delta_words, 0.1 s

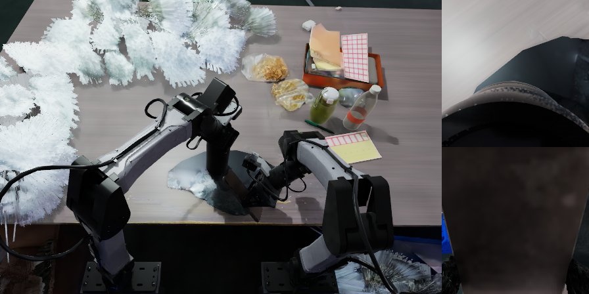R 99 733 287, -71 65 -27, 29 61 74, 78. L 17 660 446, 27 89 36, 80 0 -60, 74. Camera 840, 2 85 53, 100 -3 0

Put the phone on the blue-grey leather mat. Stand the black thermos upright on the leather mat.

R left 7 up 7 near 2 tipnear 1 tipleft 2 close 41 L right 7 up 4 away 7 tipaway 2 tipright 2 close 41
